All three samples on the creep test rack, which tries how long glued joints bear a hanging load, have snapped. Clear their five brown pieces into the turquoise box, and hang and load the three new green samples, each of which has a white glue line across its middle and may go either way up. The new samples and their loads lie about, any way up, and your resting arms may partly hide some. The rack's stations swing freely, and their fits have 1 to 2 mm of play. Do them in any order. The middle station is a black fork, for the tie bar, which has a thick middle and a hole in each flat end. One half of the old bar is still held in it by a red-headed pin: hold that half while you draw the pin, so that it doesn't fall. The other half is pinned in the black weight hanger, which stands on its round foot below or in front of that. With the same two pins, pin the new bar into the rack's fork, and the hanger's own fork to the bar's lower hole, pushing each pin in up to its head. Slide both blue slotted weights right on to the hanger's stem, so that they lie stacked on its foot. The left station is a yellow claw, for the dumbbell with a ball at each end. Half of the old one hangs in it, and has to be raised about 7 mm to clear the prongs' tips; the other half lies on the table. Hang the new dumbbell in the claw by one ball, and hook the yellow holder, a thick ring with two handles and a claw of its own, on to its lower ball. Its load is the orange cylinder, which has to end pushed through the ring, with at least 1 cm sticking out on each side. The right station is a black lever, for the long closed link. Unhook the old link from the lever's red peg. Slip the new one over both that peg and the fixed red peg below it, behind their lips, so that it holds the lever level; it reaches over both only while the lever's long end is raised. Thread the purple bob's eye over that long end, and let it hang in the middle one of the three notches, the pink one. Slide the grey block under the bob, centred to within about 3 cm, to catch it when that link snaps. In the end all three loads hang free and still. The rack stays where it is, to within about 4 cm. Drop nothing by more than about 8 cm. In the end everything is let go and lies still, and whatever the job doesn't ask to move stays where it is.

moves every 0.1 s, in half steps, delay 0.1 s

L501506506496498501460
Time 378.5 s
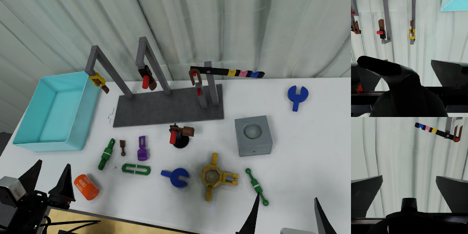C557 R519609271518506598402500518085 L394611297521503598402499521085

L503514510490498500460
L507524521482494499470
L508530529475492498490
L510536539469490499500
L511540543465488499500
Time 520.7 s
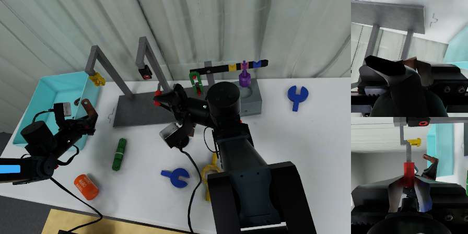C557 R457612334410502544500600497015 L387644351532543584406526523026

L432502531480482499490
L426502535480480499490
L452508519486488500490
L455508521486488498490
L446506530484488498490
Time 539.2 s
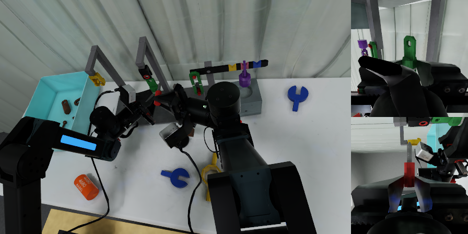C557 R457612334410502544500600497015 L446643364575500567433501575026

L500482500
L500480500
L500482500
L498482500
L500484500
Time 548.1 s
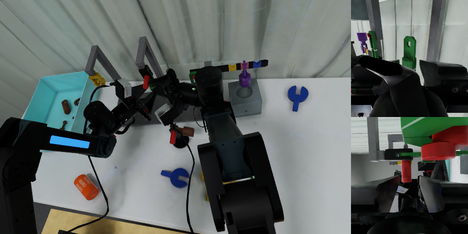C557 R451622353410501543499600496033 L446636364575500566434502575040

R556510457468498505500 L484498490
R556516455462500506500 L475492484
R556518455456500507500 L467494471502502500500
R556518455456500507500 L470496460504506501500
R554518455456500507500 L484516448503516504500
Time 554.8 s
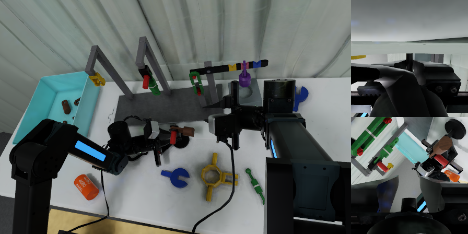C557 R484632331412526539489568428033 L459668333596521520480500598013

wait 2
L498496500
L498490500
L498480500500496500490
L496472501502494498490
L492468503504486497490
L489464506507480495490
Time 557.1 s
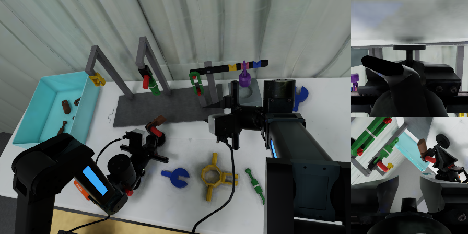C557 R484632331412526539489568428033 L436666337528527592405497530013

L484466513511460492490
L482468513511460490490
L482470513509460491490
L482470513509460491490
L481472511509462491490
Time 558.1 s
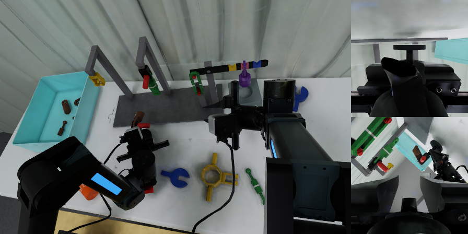C557 R484632331412526539489568428033 L425664339474524594403495475013

L509500507507496493490
L509498507507498493490
L511496506509500491490
L513500506507502491490
L513494506507502491490
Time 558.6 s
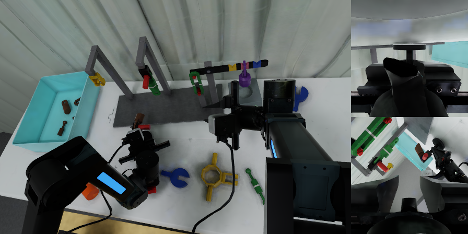C557 R484632331412526539489568428033 L424667339471523593404494471013

L515490508507502491490
L513488508507504493490
L513488506507504493490
L515488506507504493490
L515488506505504493490
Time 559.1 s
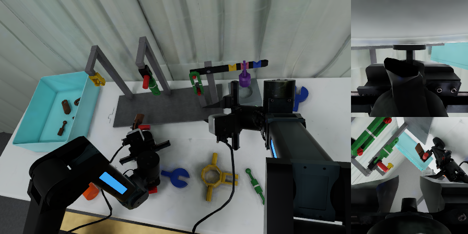C557 R484632331412526539489568428033 L424667339470523593405496471013

L513490506505504493490
L509492505503502495490
L505494503
L502496502
L502498500
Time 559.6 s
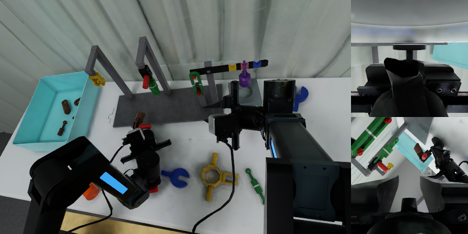C557 R484632331412526539489568428033 L426666340472522594404499472013

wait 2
L500500500
L500504500500500498490
L500506500497498496490
L500510498
L500512498496498499490
L500510498
L498510498498498498490
L498506498
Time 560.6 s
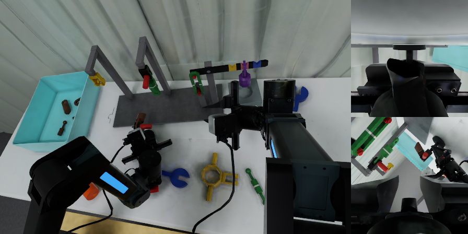C557 R484632331412526539489568428033 L426667340472523593404501471013

L497506496
L497506496
L497506496
L497506496
L498506498
L498506498
L498506498
L498504498
L498504498
L498504498
L498504498
L498504498
L500500500
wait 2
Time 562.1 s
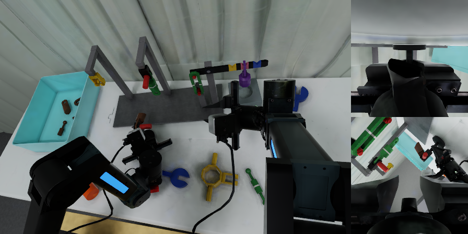C557 R484632331412526539489568428033 L426667340472523593405502470013

hold
L500500500500500500516
L500500500500500500516
L500498500502500500513
L505492503
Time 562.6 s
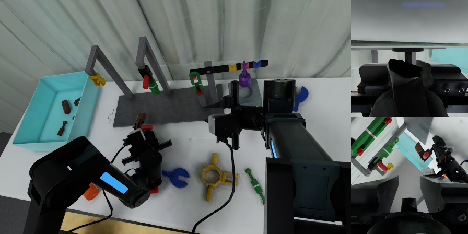C557 R484632331412526539489568428033 L426668339471525592405500470027

L503492504
L503494504
hold
L502498498
L501498494
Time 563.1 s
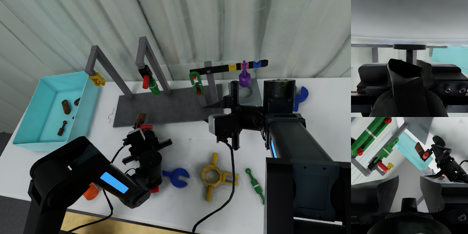C557 R484632331412526539489568428033 L426667340472523593405502470027

R488504502500498502500 L505496481
R478510503 L508494472
R456524507501496504500 L510484462500502498500
R436538508499494504500 L508478456497502496500
R451530508 L505482467
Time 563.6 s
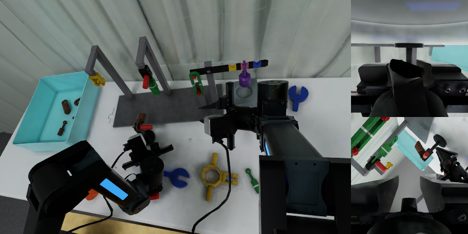C557 R478635332410524537489569429033 L428666333473524593404501472027

R453528509501496504500 L498478472495506495524
R445530510501496504500 L490472471491510493524
R435540512501494504500 L491466469489514492514
R429536511501492504500 L492466475484516490500
R433536514503494506500 L489468479482518489500
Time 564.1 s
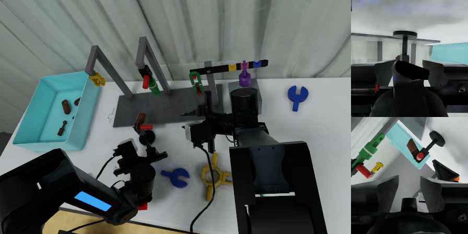C557 R463643333408521531492570429033 L426659326481532593402504479051

R435536512501496506500 L485468482482520487500
R433536514501496504500 L484474490477520483500
R431536512501494504500 L488474500473520482500
R453526509 L492486501478514485500
R471520506500498502500 L494494503475514484500
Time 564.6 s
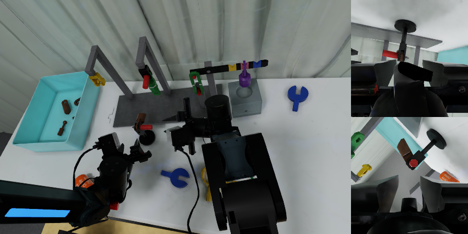C557 R449650335405518527493570429033 L422651325497545589402515489051

R475516508 L493494509470514478500
R485514506 L493484517469514472500
R492510503 L496484515467514471500
R498504502 L496486511467512469500
R501506504 L496484511469510468500
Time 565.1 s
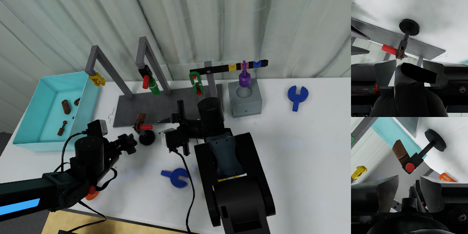C557 R445652336405517526494571430033 L419648328514563577405531492051

R500506502 L498486514471510466500
R500506502 L501488520472510464500
R500504502 L507496533474510463500
R500504500 L512506539477510467500
L512506526484508476500
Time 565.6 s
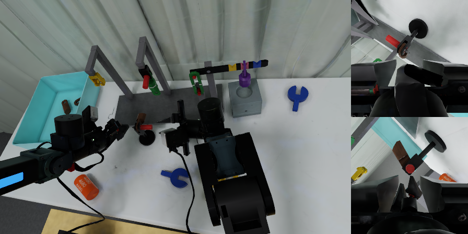C557 R446652336405517527493571429033 L418647335536571561416553487051

L512504523489506481500
L510504523491504483500
L508502525494504485500
L507502519494504489500
L507500517497504490500
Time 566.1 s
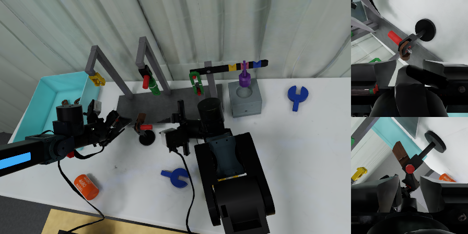C557 R446652336405517527493570429033 L420650341547571553424563485051

L506498513497502492500
L504498514497502492500
L506498515497504490500
L504500516497504490500
L503498508497502494500
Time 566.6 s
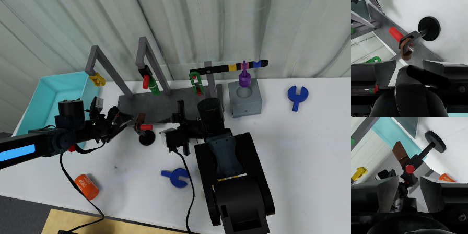C557 R446652336405517527493570429033 L421651344551570550427566484051

L503496504
L502494502
L503494504
L502494502
L502494502
L502496502
L502496502
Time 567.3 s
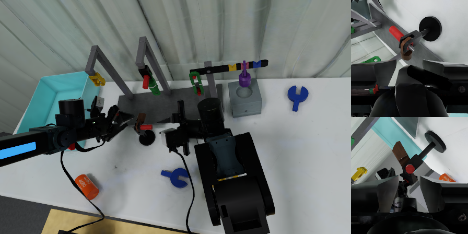C557 R446652336405517527493570429033 L421651344553569549428567483051

hold
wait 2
R494502503 L505502503
R488502504 L507506507502502498500
R475504508500502502500 L518516513504502497500
R467504509 L525522518506502497500
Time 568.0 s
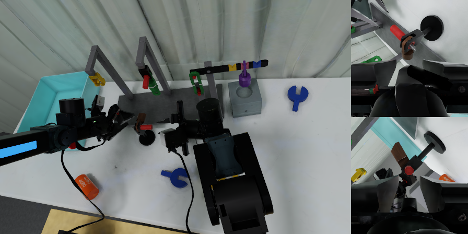C557 R444653336405518527493570429033 L422651345554569549428568484051

R475502508 L520514515506502499500
R481502507 L517510516506500499500
R481500509 L515512516
R483502509 L514514514504500499500
R483502507 L512512512
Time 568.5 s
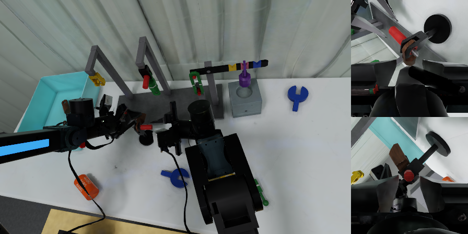C557 R438654338405517528492570429033 L426655348555566550429569487051

R488500504 L505506509
R490502503500502500500 L507506509
R491500505 L507510509504500501500
R487500506 L509512509
R489498506 L507510507
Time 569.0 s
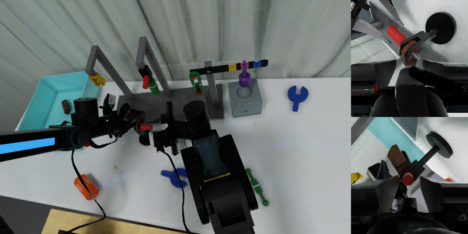C557 R436655339406517528492570429033 L428657350556566551429570488051

R492500503 L505506507
R496500503 L503504506
L503504504
R500498502500500502467 L501502504500500500460
R500498502500500502467 L500502502500500500460
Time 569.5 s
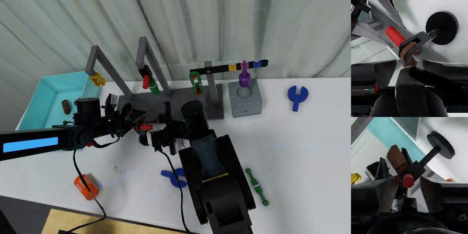C557 R434655339406517528491570429020 L429658351556565551429570489038

R500498502500500500480 L500502500500500500462
R500502500500500500485 L500504498500500500475
R500502500500500500485 L500502500500500500475
R500500500500500500485 L500502500500500500475
hold
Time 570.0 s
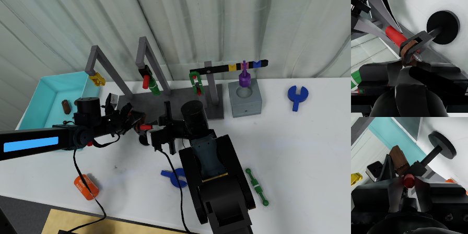C557 R434655339406516528491571430015 L429658351556565551429570489026

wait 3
R502500500
R504500499
R510500498
R514500498
R516500496
R519500495
R517500495
R518500497
R518500497
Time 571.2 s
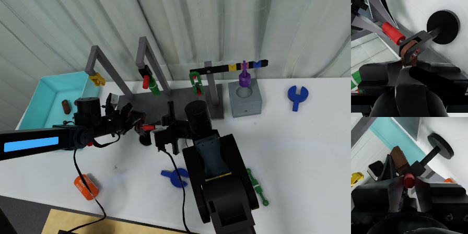C557 R437655339405516528491571430015 L429658351557565551430570489026

R516500498
R516498498
R518498497
R516498498
R516496496
